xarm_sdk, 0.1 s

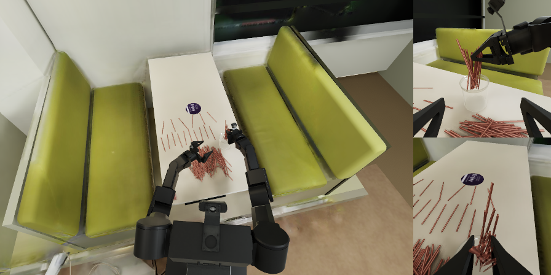R 709 -73 176, 78 49 -38, 53 -85 1, 18. L 573 53 184, 67 -74 -4, -74 -67 -1, 84. Camera -132 14 1319, 56 3 -83, 8 -100 1
right.set_servo_cartesian([709.4, -72.6, 175.7, 178.3, -67.7, 33.9])
right.set_gripper_position(156)
left.set_servo_cartesian([573.0, 53.2, 183.5, -172.7, -87.5, -55.2])
left.set_gripper_position(717)

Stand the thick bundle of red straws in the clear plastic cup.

right.set_servo_cartesian([705.5, -77.5, 146.8, 179.9, -65.6, 31.9])
right.set_gripper_position(93)
left.set_servo_cartesian([569.9, 62.0, 180.4, -184.5, -87.6, -42.5])
left.set_gripper_position(719)
